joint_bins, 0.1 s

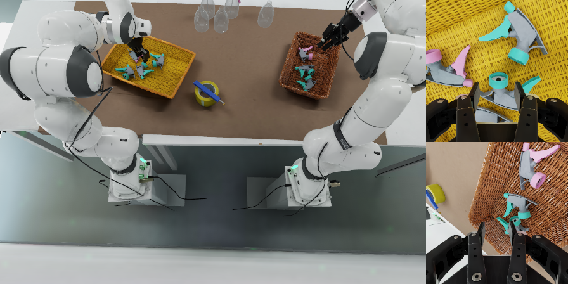R joints -13 15 -6 -103 28 89 -37, 514 -450 154, -29 56 -77, 11 -78 -61, 41. L joints -7 -5 -3 -138 -2 135 38, 485 385 75, 1 -1 -100, -66 -75 0, 48. Camera -278 19 1054, 33 1 -94, 3 -100 0

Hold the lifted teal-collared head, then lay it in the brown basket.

128 127 128 127 128 128 128 116 128 128 128 128 128 128 128 137
